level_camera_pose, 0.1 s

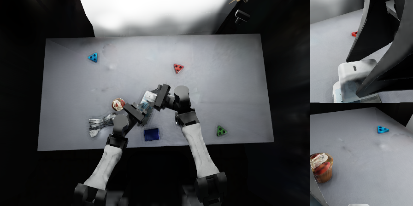R -19 830 154, -86 36 36, 38 -3 92, 51. L -50 868 113, 60 33 73, 77 0 -63, 26. Camera 910, 0 99 15, 100 0 0
R495708288414536536538497592051 L487717278560533573577500437026

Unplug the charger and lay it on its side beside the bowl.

R494711289415538537540500592052 L486724276558539571578497437026
